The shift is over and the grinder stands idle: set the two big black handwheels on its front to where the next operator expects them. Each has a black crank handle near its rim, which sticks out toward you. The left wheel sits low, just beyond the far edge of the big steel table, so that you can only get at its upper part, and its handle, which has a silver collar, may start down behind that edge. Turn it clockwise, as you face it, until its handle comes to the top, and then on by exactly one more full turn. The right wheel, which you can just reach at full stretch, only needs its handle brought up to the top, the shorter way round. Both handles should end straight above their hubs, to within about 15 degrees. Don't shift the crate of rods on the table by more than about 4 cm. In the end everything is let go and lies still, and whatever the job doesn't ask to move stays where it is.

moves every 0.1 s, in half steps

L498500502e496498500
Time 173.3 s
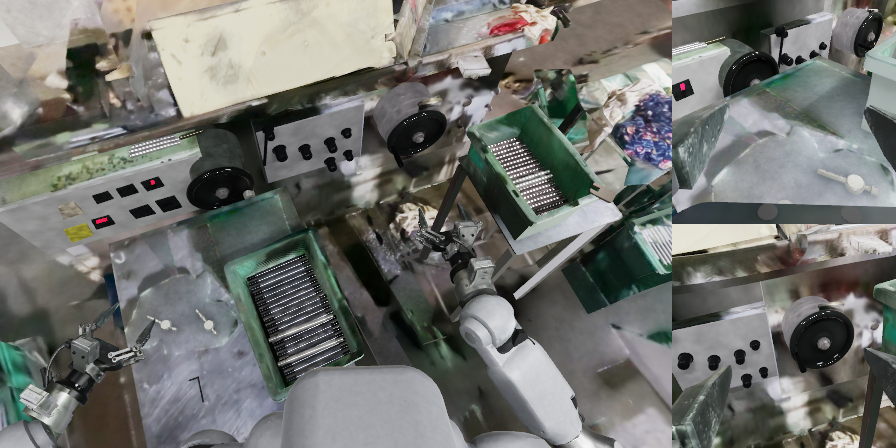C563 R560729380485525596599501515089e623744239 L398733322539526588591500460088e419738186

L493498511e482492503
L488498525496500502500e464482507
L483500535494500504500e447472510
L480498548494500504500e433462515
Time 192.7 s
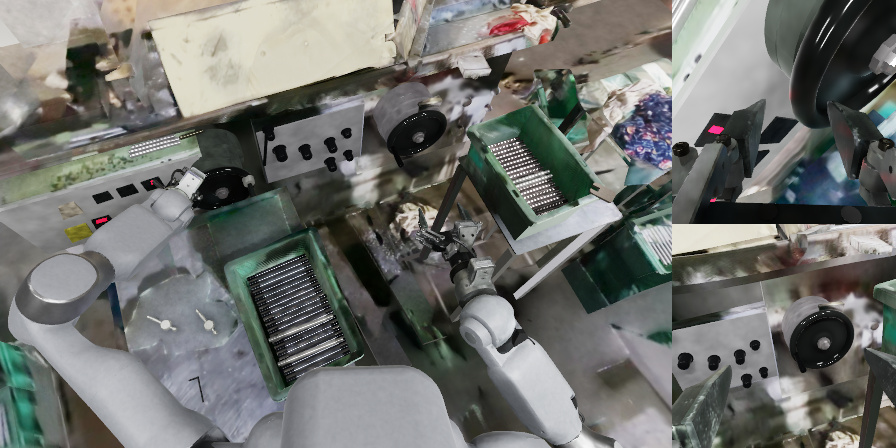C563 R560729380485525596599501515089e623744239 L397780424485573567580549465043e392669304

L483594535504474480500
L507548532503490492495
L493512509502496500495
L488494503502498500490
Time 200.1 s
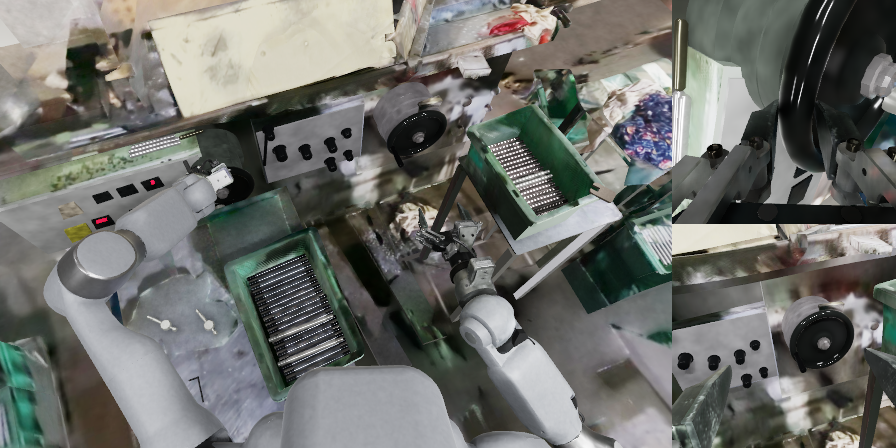C563 R560729380485525596599501515089e623744239 L411777434483573567541567438025e405667315

L567496515492532525500
L571502514492532525500e563480533
L575514514492534525500
L575524512492534525500
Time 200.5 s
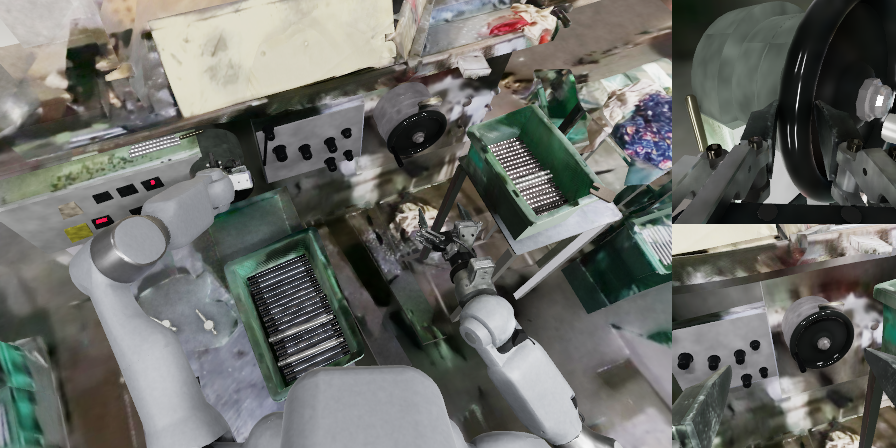C563 R560729380485525596599501515089e623744239 L421777437483573566513568428025e416663320

L571536510492534525500
L569546509490534525500
L552546504492526521500
L538542501493520517500
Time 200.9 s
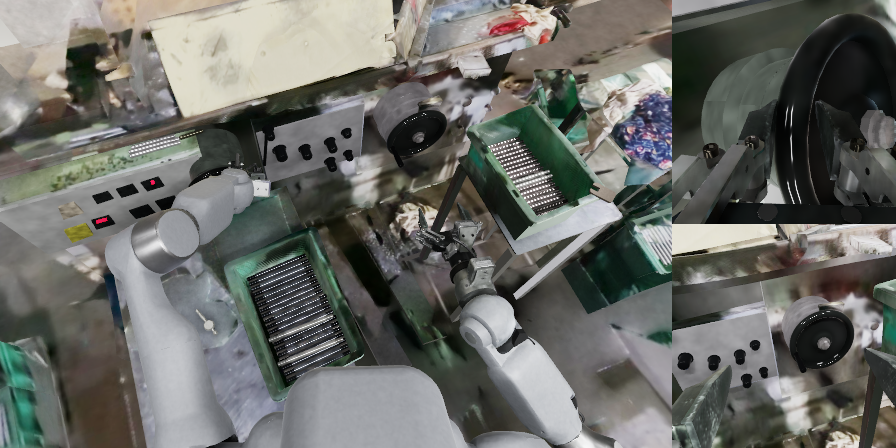C563 R560729380485525596599501515089e623744239 L431782440484573566486565425027e427665325

L520526498495512508517
L506514498496506504517
L459476485505478484513
L417448470509454461505e402474456
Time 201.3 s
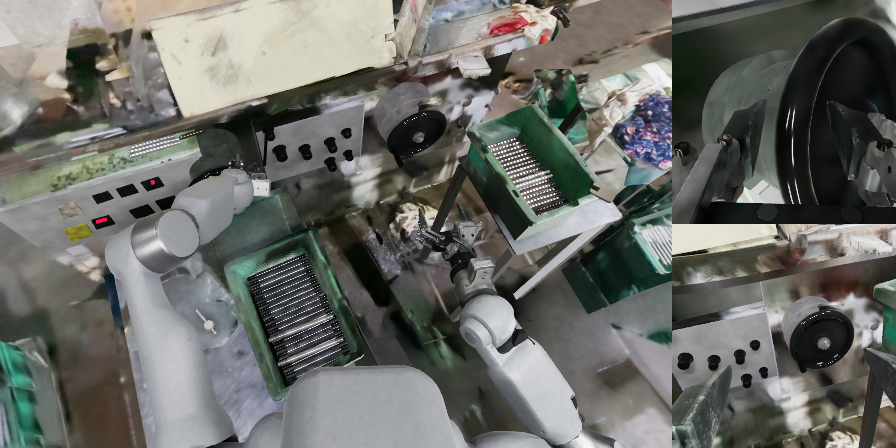C563 R560729380485525596599501515089e623744239 L427779439484572567496567426042e424665324

L399458464510448453500e383486445
L412488459510448451500
L414524455510442445500
L414542457511436437500
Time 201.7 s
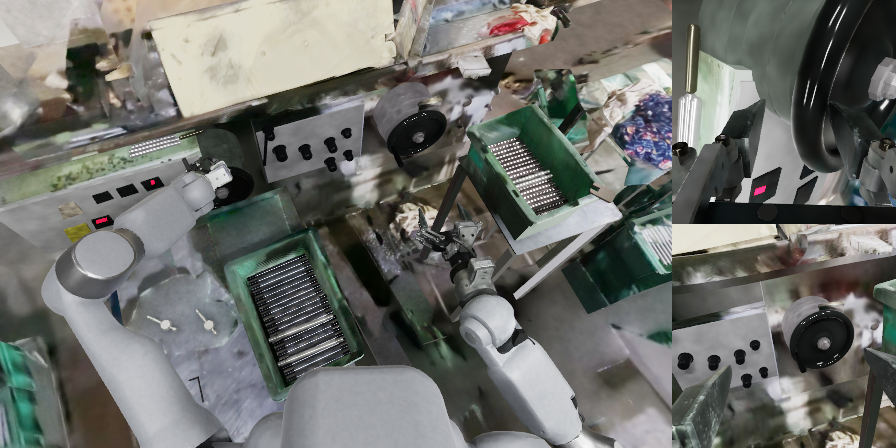C563 R560729380485525596599501515089e623744239 L407776433484572567552564444043e403667313

L419574460511432437500
L433592469513430437500
L470566478505462463495
L493530485499492492495
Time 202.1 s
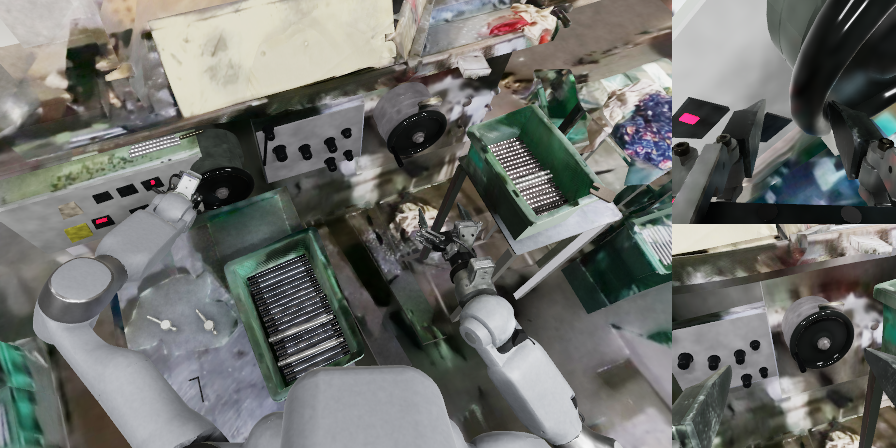C563 R560729380485525596599501515089e623744239 L395788428483572567586544474042e393680306

L510506497498500498490
L508510493498500498490
L506510494498502500490
L502508494498502500490
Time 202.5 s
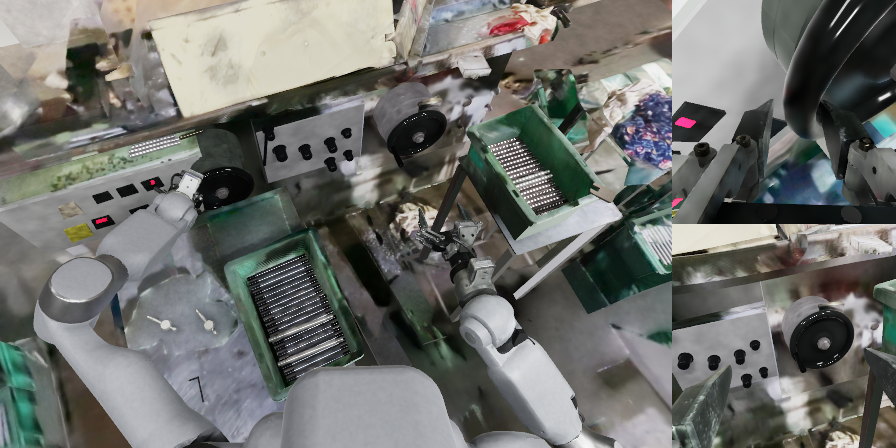C563 R560729380485525596599501515089e623744239 L396788428484573567586544473030e393680307

L500506496498500500490
L498506496498500500490
L496504496500500500490
L496502496500500500490
